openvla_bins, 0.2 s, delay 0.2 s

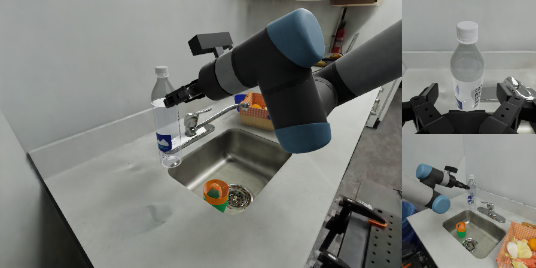R -46 -87 486, -63 14 76, 68 -37 63, 85. Camera 552, -1 -86 -50

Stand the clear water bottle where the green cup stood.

123 129 134 128 128 128 255
